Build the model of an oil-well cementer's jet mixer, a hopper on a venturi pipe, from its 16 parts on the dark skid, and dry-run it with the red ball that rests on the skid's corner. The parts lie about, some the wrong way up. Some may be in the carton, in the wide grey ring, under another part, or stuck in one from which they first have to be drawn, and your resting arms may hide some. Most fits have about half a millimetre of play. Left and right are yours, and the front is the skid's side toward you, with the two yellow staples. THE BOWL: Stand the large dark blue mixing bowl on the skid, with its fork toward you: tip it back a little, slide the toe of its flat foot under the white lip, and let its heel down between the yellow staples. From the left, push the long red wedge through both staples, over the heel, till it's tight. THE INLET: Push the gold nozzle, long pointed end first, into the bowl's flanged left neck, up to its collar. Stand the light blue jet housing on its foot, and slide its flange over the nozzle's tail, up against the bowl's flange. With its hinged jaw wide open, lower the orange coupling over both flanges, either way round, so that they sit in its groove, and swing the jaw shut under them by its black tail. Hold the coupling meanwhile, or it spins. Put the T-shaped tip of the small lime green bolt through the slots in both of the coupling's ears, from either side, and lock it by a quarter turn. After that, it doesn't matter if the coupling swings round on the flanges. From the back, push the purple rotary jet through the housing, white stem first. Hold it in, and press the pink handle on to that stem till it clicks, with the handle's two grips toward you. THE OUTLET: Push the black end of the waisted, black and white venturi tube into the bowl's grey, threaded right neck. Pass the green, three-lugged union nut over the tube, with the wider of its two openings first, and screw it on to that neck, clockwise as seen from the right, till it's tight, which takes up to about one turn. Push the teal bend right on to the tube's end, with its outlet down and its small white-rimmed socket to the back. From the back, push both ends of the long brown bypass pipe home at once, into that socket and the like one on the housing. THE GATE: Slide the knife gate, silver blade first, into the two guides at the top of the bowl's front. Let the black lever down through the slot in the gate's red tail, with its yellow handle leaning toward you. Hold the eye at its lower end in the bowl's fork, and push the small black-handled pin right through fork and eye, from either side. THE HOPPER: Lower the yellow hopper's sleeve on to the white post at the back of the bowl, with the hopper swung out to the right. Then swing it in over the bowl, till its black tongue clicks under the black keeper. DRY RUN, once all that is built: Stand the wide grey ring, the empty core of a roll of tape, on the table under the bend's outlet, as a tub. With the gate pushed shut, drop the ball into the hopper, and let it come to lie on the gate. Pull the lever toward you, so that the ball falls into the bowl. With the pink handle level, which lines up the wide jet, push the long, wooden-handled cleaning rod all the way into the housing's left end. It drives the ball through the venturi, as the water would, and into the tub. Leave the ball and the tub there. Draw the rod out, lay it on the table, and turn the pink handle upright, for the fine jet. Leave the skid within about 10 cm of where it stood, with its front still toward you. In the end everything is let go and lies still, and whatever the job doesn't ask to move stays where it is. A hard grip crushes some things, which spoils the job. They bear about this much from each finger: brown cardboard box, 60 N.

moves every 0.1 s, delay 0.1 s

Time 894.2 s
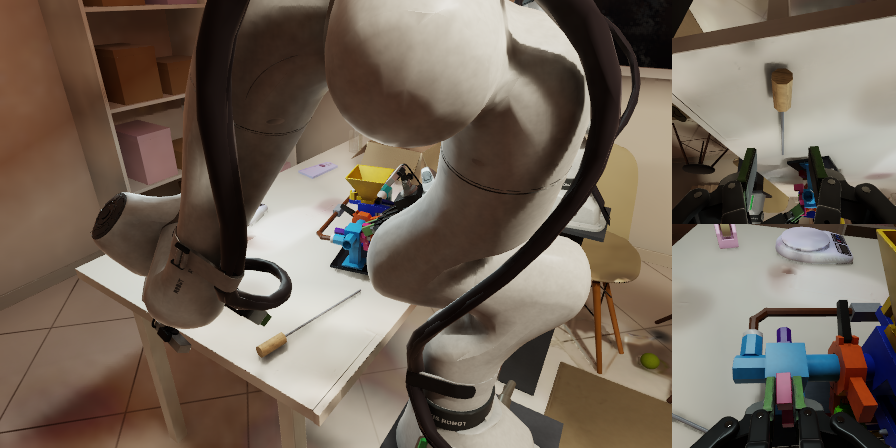C529 R516625480422551535537494593013e611519541 L462630407540582542426502568044e513498333

R503498505498497502490
R503498505498497502490
R503498505498497502490
R503498505498497502490
R503498504498497502528
R503498504498497502528
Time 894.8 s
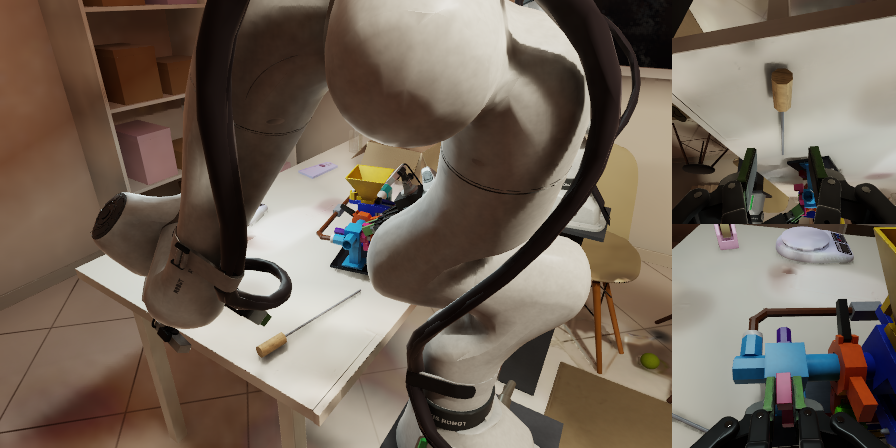C529 R516625480421551534537495593013e611519541 L462630407540582542426502568044e513498333

R503498504499497502528
R504497507500498501519
R505496507501499501511
R504495505
R503495502
